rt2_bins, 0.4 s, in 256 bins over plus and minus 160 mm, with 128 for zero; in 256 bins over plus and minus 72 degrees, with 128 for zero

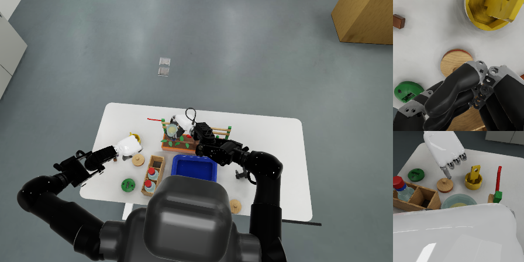R 473 98 204, -16 73 -67, 97 22 1, 71, tips -37 113 194, -31 204 193, -41 131 146, -61 134 136, -82 139 129. L 388 281 74, -14 -14 -98, 70 -72 0, 35, tips 52 109 186, 56 179 197, 56 125 144, 76 130 135, 97 134 126. Camera -5 -34 1180, 44 2 -90, 8 -100 2

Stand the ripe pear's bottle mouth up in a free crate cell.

0 129 128 128 128 128 128 174 128 136 127 125 118 131 128 128 128 128 128 128 128 128 128 128 128 128 128 128 128 120 128 126 128 128 131 128 128 128 128 128 128 128 128 128 128
